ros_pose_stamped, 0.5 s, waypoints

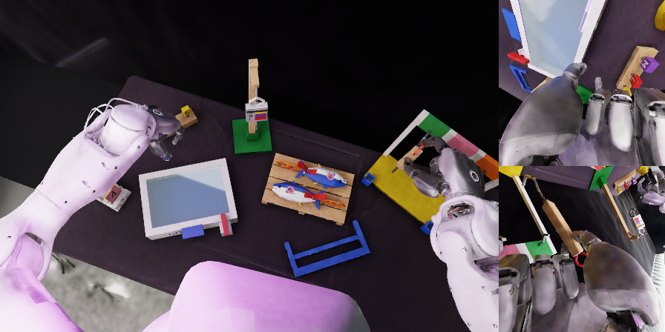R 558 -226 281, 43 50 -75, -86 48 -17, 17, tips -48 -81 193, -46 -107 194, -27 -77 97, -7 -80 91, 11 -88 81. L 479 332 121, -19 1 -98, 98 7 -18, 31, tips -49 75 194, -48 114 194, -27 77 97, -6 80 92, 12 87 83. Camera 179 28 1032, 32 10 -94, 28 -96 0
right_pose: {position: {x: 0.5580, y: -0.2264, z: 0.2812}, orientation: {x: -0.498, y: 0.792, z: 0.106, w: 0.338}}
right_gripper: {position: 0.0168}
right_thumb: {thumb_x: -0.0475, thumb_y: -0.0810, thumb_z: 0.1932}
right_index: {index_x: -0.0456, index_y: -0.1071, index_z: 0.1943}
right_middle: {middle_x: -0.0271, middle_y: -0.0773, middle_z: 0.0965}
right_ring: {ring_x: -0.0066, ring_y: -0.0800, ring_z: 0.0911}
right_little: {little_x: 0.0110, little_y: -0.0880, little_z: 0.0809}
left_pose: {position: {x: 0.4791, y: 0.3316, z: 0.1211}, orientation: {x: -0.679, y: -0.728, z: 0.061, w: 0.071}}
left_gripper: {position: 0.0315}
left_thumb: {thumb_x: -0.0492, thumb_y: 0.0746, thumb_z: 0.1938}
left_index: {index_x: -0.0478, index_y: 0.1136, index_z: 0.1938}
left_middle: {middle_x: -0.0272, middle_y: 0.0771, middle_z: 0.0971}
left_ring: {ring_x: -0.0064, ring_y: 0.0802, ring_z: 0.0922}
left_little: {little_x: 0.0120, little_y: 0.0873, little_z: 0.0831}

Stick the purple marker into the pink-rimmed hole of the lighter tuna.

right_pose: {position: {x: 0.5579, y: -0.2263, z: 0.2812}, orientation: {x: -0.498, y: 0.791, z: 0.106, w: 0.338}}
right_gripper: {position: 0.0000}
right_thumb: {thumb_x: -0.0476, thumb_y: -0.0804, thumb_z: 0.1935}
right_index: {index_x: -0.0454, index_y: -0.1067, index_z: 0.1941}
left_pose: {position: {x: 0.5523, y: 0.4097, z: 0.0928}, orientation: {x: -0.480, y: -0.868, z: -0.058, w: 0.114}}
left_gripper: {position: 0.0337}
left_thumb: {thumb_x: -0.0490, thumb_y: 0.0751, thumb_z: 0.1936}
left_index: {index_x: -0.0476, index_y: 0.1129, index_z: 0.1936}
